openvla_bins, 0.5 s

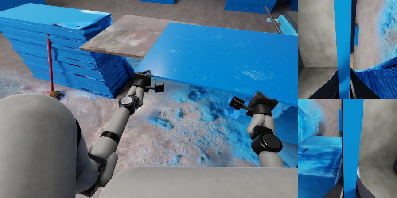R 466 -18 626, 37 -65 66, 0 -71 -70, 11. L -3 -134 748, 35 -68 64, 1 69 72, 11. Base. Camera 449, 0 -68 -73

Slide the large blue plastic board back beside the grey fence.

126 125 128 133 129 126 153 130 125 126 134 132 126 152 128 128 127
